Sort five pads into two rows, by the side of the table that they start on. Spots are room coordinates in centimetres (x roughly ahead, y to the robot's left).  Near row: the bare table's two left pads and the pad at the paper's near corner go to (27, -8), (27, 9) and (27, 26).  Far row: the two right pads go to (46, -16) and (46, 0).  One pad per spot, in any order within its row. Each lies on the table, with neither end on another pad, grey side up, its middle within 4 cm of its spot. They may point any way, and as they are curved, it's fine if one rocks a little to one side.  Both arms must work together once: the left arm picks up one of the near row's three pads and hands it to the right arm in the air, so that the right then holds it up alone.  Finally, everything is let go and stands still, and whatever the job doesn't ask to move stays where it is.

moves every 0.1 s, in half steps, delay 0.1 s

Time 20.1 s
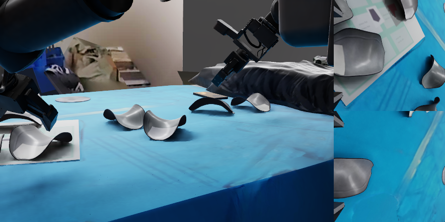C510 R538538548441576526537497593107e644493504 L431544436507575565594517470107e497474360

R521532529477498507500
R532544540471498511500
R519550543477500507500
R504554535483502504500
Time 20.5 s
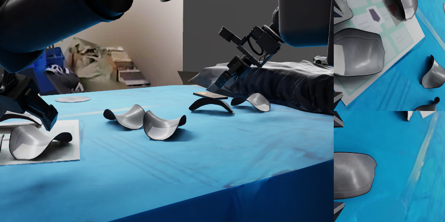C510 R541545554435575511534516593107e645491507 L431544436507575565594517470107e497474360

R480552516492500501500
R471548507
R472530499
R482522500
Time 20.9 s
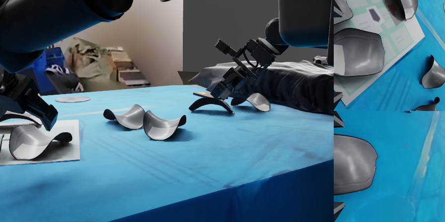C510 R537553556435575509534520592107e641492509 L431544436507575565594517470107e497474360

R486520502
R492516499500500500494
R498508498500500500494
R502504498500500500487
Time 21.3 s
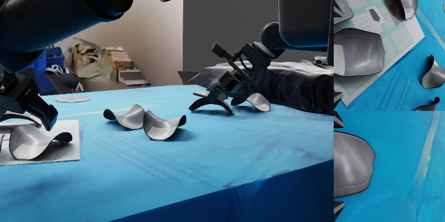C510 R535555556434575509535519592102e638492509 L431544436507575565594517470107e497474360

R502504498500500500487
R502504498500500500487
R502504498500500498487
R502504498498500498487
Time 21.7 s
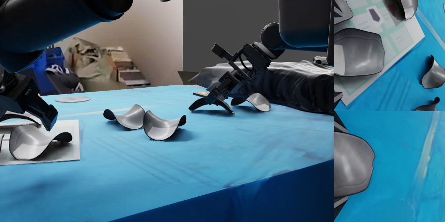C510 R535555556434575509535519592093e638492509 L431544436507575565594517470107e497474360

R502504498498498500494
R502506498500500500494
R504492500500500498494
R504480498500500498504
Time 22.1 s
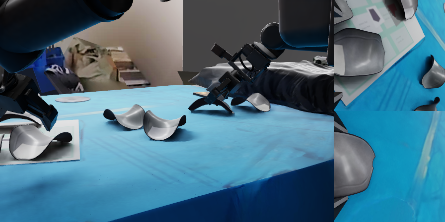C510 R535555556435575508534520592093e638492509 L431544436507575565594517470107e497474360

R502470502
R502468504
R502482502
R502492504
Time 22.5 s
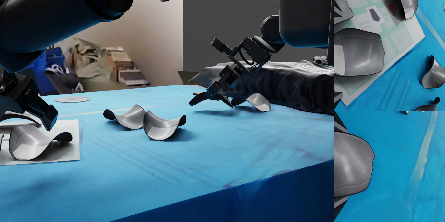C510 R534550556434575508534520592093e639492509 L431544436507575565594517470107e497474360

R504502502
R504502502
hold
hold
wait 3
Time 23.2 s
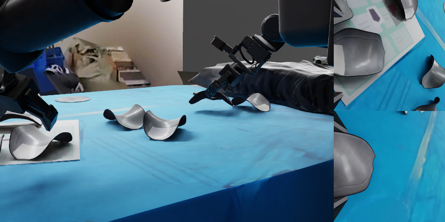C510 R535550556435575509535519592093e639492509 L431544436507575565594517470107e497474360

hold
R505502493504500498500
R506502485511500495500
R510508467521500492500
R513516455527500489500
R514526451521500490500
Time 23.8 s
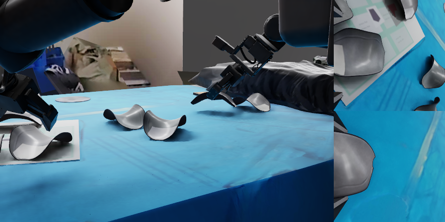C510 R537551553439576521537504593093e642493505 L431544436507575565594517470107e497474360

R509526461517500494500
R505522476510500497500
R500516482
R499508494500500500515
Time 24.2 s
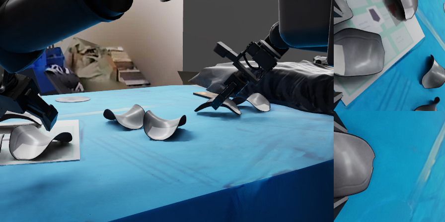C510 R538555548441576527537495593093e644494501 L431544436507575565594517470107e497474360

R500504496500500498515
R498500496500500500512
R496496496
R496480498
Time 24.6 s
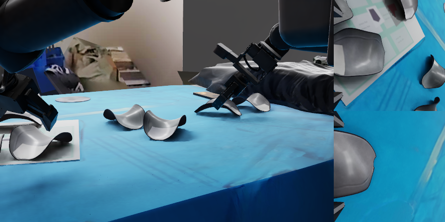C510 R539555548441576527537495593107e644494501 L431544436507575565594517470107e497474360

R498466498
R498436502
R498416502
R495422505
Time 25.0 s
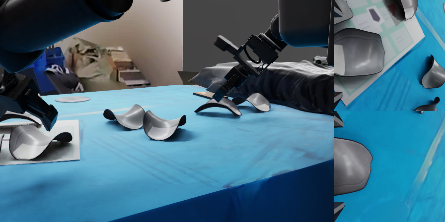C510 R539545547442577526537496593107e644494502 L431544436507575565594517470107e497474360

R495442505
R496472502
R496486502
R498496498
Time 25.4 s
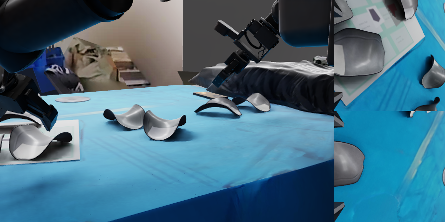C510 R539538548441576527537495593107e644494503 L431544436507575565594517470107e497474360

hold
hold
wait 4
L499506508
L498512516
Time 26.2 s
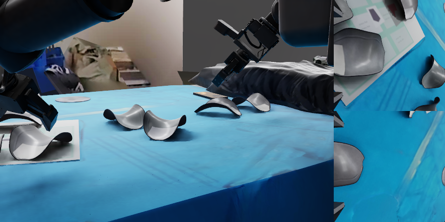C510 R538538548441576527537495593107e644494503 L431544436507575565594517470107e496474360

L499526528
L500538536
L503542541
L503542539
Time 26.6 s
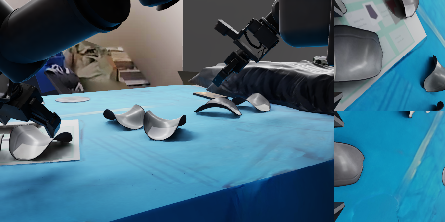C510 R538538548441576527537495593107e644494503 L431550443507576565594517470107e494477364

L503530529
L502520520
L501510510500500500494
L502506504500500498494
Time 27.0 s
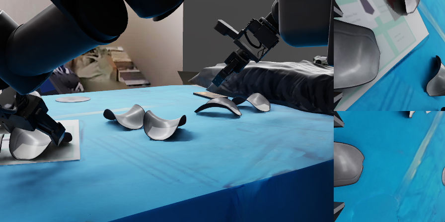C510 R538538548441576527537495593107e644494503 L431555447507576565594517470106e493479368

L502502500500500500487
L502500500500500500487
L502500500500500500487
L500502500500500500487
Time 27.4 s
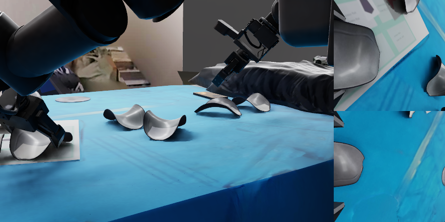C510 R538538548441576527537495593107e644494503 L431555447507576565594517470098e492479368

L500502500500500500494
L500500500500500500494
L500478498500500500494
L500456498500500500504
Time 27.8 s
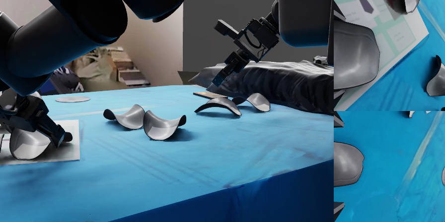C510 R538538548441576527537495593107e644494503 L432554447507576565594517470098e493479367

L500442500
L500442500
L500466500
L500488500
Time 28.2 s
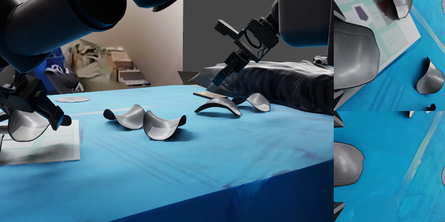C510 R538538548441576527537495593107e644494503 L431545447507576565594517470098e493476364

hold
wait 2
R500496498500496500500 L511496505500502498500
R498492496 L519494508
R499482490502488502500 L538492517502508498500
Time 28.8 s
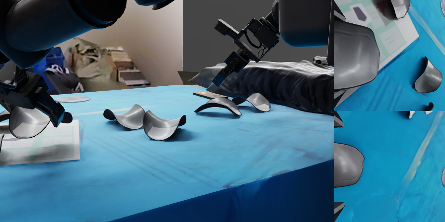C510 R538537547441576526535496593107e645493503 L433543448508576565594516469098e494476363

R500474482502484504500 L554490522502510498500
R502472480502482504500 L563490528502512498500
R499472476502480504500 L567490528502514498500
R499474474502480502500 L567492528502514498500
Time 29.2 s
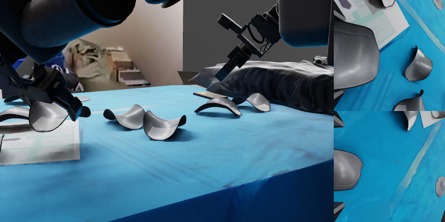C510 R538532543436574519524496597107e649490506 L444541453515574565591516462098e496475362

R500476470502480504500 L567494528502514496500
R500480468502480504500 L569494528504512496500
R502484468502480502500 L569494528502512498500
R502486466502480504500 L569496528502514498500
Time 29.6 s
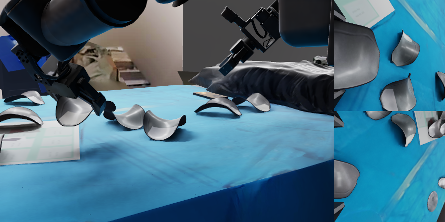C510 R538528536432572509510496599107e653486510 L458539459522573565587515454098e499475361

R502484468502482504500 L569494530504514498500
R504490464500482502500 L567496530504514498500
R502490462502480504500 L569496530502512496500
R502492464502480504500 L567496530502512498500
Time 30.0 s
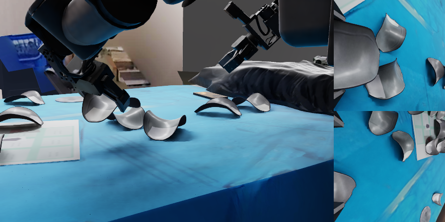C510 R538525530429570502499496600107e657482512 L469538464528571564583515447098e500476360

R502494462502480502500 L567494532504514498500
R502496462502480502500 L567494532504514498500
R501494462502480504500 L567496532502512498500
R502496462500480504500 L569494532502514498500
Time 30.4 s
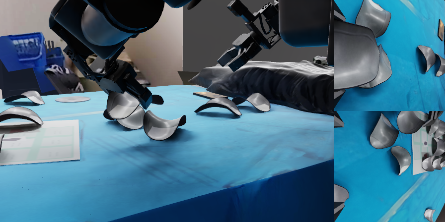C510 R538523521427568491483495598107e660478514 L484537470536569562578515439098e500477361

R502498462500480504500 L567494532504514498500
R502500464502482504500 L567494532504514498500
R502500462502482504500 L567496530504514498500
R503500460502480502500 L567496532504514498500
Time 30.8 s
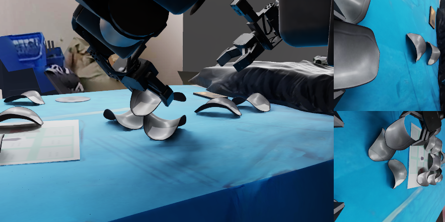C510 R538523513427565481471494595107e661476515 L498536476543567560572515432098e500480364

R502502462502480502500 L567496532502512498500
R502502462502480504500 L567494532504512496500
R504504462500480504500 L568494534504514496500
R504508466500482502500 L565496532504514498500
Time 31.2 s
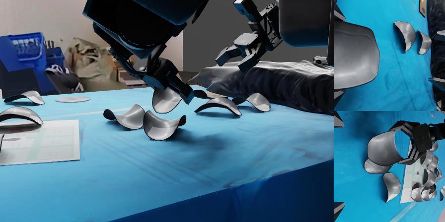C510 R538522505428563471457493590107e662475516 L511536482549566557566515426098e499483368

R503508472502484502500 L559494529504512498500
R503508478502488502500 L544496521502508498500
R504508484500490500500 L534496516502506498500
R504508486500492500500 L530496516502506498500
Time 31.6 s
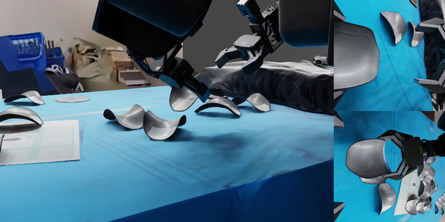C510 R538523500430562465449492586107e662475516 L520536486553564555561516422098e499486372

R501506488502494502500 L527498513
R501506488500494500500 L521498511502504500500
R503506490500494500500 L517498510
R500504496 L513498508
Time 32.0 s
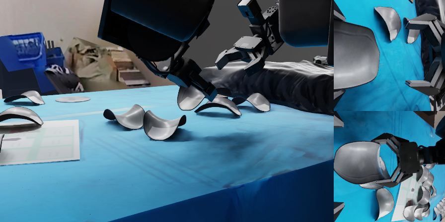C510 R538524498431561462446491584107e661475516 L524535488555564554559516421098e500488374

R502504496 L511498507500502500500
R502504496500496500500 L511498507
R503504494 L511498507502504500500
R502506496500496500500 L511498505
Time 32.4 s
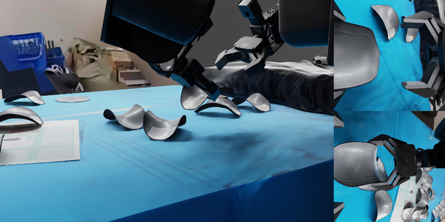C510 R538524497431561461445491583107e661475516 L527535489556563553558516420098e500489375

R500504496 L507500505
R500504498 L506500503
hold
hold
